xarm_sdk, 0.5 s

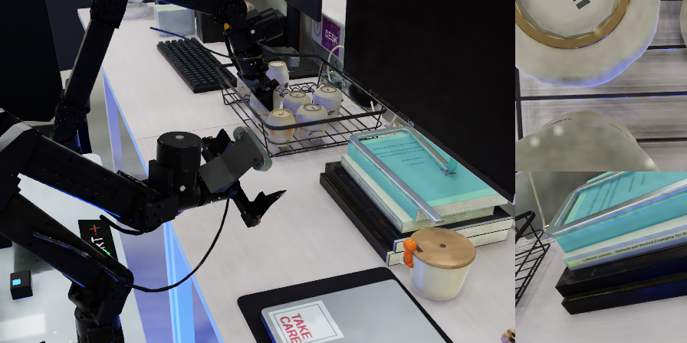R 302 -178 155, 94 32 -13, 22 -85 -48, 87. L 459 262 82, 33 -1 -94, -2 -100 0, 72. Camera -10 -1026 674, 29 82 -50, 94 -33 0
right.set_servo_cartesian([302.2, -177.8, 155.0, -105.6, -60.0, -57.6])
right.set_gripper_position(845)
left.set_servo_cartesian([459.5, 261.9, 81.9, 180.0, -19.2, -0.9])
left.set_gripper_position(696)

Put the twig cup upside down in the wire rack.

right.set_servo_cartesian([302.2, -177.8, 155.0, -105.5, -60.0, -57.8])
right.set_gripper_position(850)
left.set_servo_cartesian([462.7, 261.1, 65.2, 179.9, -19.7, -0.9])
left.set_gripper_position(479)
